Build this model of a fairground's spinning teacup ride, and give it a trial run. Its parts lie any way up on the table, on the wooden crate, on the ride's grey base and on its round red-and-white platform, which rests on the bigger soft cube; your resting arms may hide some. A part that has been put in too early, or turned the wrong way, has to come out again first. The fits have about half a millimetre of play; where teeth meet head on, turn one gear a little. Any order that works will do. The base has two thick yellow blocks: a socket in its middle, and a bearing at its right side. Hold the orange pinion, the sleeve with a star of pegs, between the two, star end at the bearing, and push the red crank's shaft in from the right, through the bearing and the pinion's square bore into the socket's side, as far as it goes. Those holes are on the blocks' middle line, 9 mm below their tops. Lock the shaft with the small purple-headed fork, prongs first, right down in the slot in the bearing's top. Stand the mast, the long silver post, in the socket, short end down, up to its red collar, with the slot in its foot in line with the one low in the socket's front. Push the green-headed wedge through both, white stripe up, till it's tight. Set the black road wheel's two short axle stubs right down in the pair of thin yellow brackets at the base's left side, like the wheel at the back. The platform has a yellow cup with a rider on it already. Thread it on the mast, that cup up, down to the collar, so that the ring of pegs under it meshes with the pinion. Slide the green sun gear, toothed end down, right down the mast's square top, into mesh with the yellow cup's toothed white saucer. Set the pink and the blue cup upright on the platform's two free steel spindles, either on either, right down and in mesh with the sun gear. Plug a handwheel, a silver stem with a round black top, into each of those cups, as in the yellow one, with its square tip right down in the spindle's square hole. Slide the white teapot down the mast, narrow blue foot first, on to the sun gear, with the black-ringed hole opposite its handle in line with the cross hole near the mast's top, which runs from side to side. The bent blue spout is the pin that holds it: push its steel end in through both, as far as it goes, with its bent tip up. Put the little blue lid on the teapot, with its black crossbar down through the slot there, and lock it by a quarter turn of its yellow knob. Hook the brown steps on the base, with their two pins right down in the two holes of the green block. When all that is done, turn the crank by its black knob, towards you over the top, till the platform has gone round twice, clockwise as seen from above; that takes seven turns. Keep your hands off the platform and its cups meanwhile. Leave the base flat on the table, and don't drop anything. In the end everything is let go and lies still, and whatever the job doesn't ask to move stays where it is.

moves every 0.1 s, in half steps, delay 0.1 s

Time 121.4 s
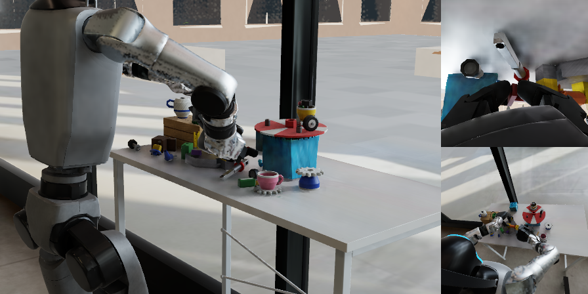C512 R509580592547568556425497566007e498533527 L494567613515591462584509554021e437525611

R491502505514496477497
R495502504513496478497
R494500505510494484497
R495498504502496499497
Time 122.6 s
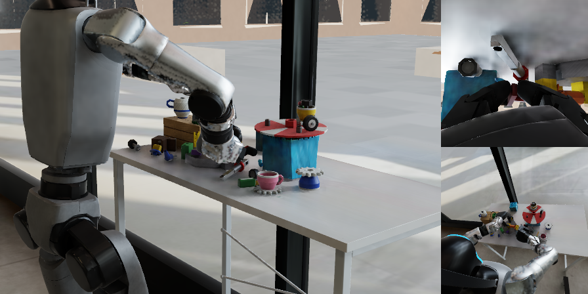C512 R509580593551562559424500566007e497534528 L494567613515591462584509554021e437525611

R494500502
R494500502
R497500503
R497500503
R497500503
hold
R498500501500502500497
R500500503
R498500504
R498500507
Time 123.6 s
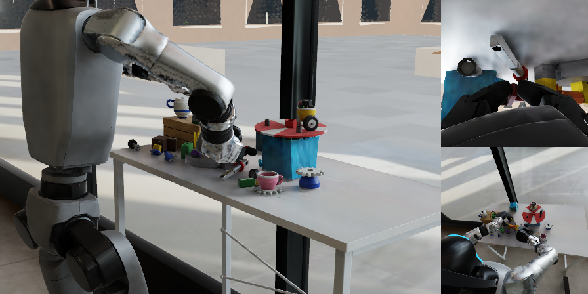C512 R508580593551563559424500565007e497534528 L494567613515591462584509554021e437525611

R498500507
R498500507
R500500506
R500500506
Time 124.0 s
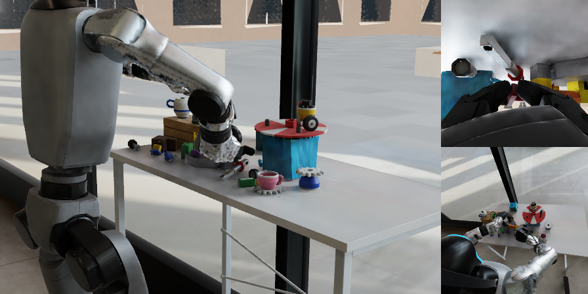C512 R507580594550563559424499565007e497535529 L494567613515591462584509554021e437525611

R501500504
R500500500500500500497
R500500500
hold
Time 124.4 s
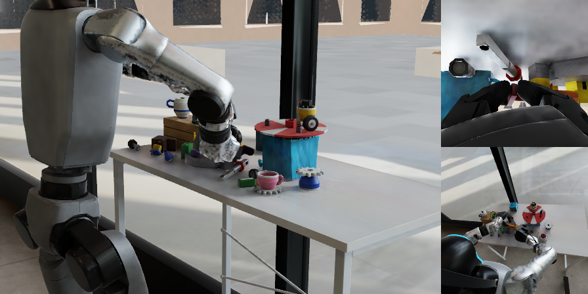C512 R507580595550563559424499565007e497535529 L494567613515591462584509554021e437525611

hold
R500498503499500498497
R500498503495500497497
R500498503496502495497
R497498503498502494497
R498500501503502495497
R498500501505502496497
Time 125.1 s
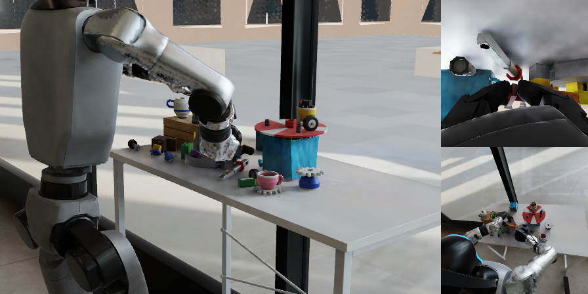C512 R507580595552563558425502566007e497534529 L494567613515591462584509554021e437525611

R500500503503500503497
R500500503499496508497
R500498503493494514497
R501498504489494515497
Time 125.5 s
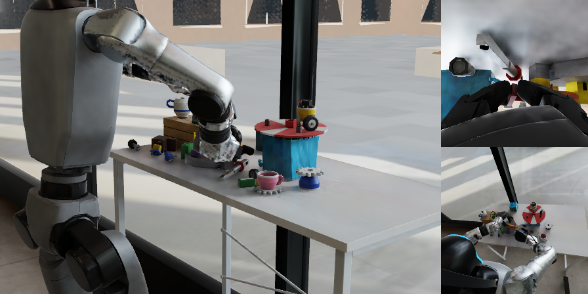C512 R507580595550563559424500565007e497534529 L494567613515591462584509554021e437525611

R498498504490498506497
R498498501495502497497
R496498501502506485497
R496498501508508479497
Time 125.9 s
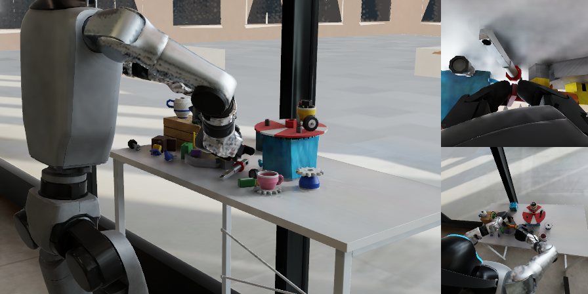C512 R507580595548567556423501564007e498533529 L494567613515591462584509554021e437525611

R496500501512506487497
R498500501512502495497
R500498500503498503497
R501498502497496508497
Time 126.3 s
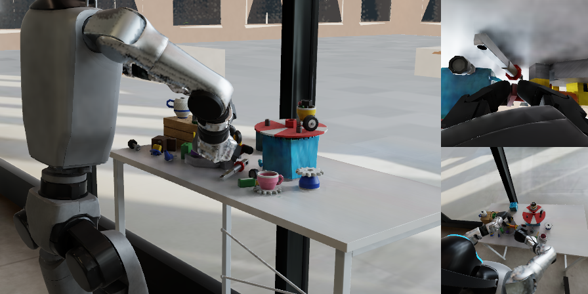C512 R507580595554561558425503567007e496535529 L494567613515591462584509554021e437525611

R497500503497496508497
hold
hold
hold
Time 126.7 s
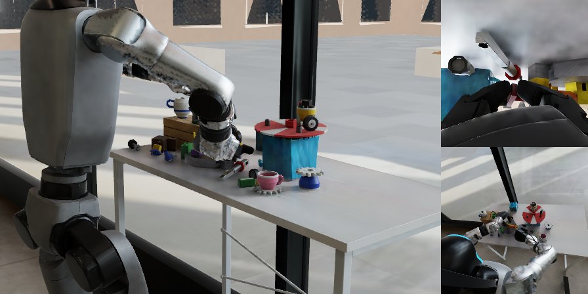C512 R507580595551563558424502565007e497534529 L494567613515591462584509554021e437525611

R500500500498502501514
R500500500500502500506
hold
R503498500
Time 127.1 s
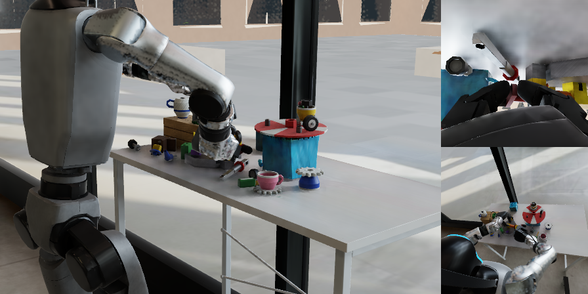C512 R506580595550564559423501564008e497534529 L494567613515591462584509554021e437525611

R504500499
R506500498
R509498498
R507498496
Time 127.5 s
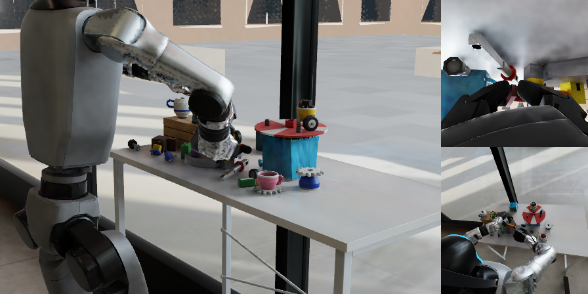C512 R505580596550564559423501564008e497534530 L494567613515591462584509554021e437525611

R506500498
R503500500
R503500500
R501500502
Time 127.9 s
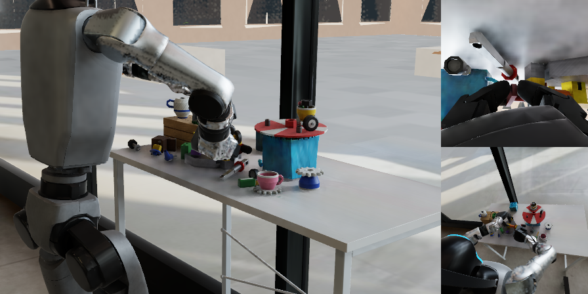C512 R506580596551563559424501565008e497534530 L494567613515591462584509554021e437525611

hold
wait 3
R501500502
R500500503
R498500504
